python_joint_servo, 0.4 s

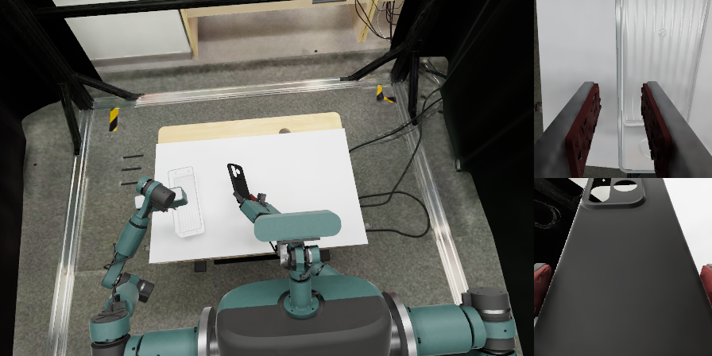R joints 154 -127 58 42 -73 -13 -66, 476 125 104, 76 57 -30, 12 -58 -81, 78. L joints -157 -76 120 -106 -21 113 -43, 453 391 109, 9 1 -100, 13 -99 0, 21. Camera 32 56 1288, 39 -1 -92, -8 -100 -2
right.servo_j([2.683, -2.214, 1.017, 0.742, -1.278, -0.219, -1.146])
right.gripper.move(0.078)
left.servo_j([-2.742, -1.332, 2.102, -1.854, -0.364, 1.973, -0.755])
left.gripper.move(0.021)

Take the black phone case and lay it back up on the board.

right.servo_j([2.679, -2.270, 0.938, 0.603, -1.393, -0.610, -1.512])
right.gripper.move(0.037)
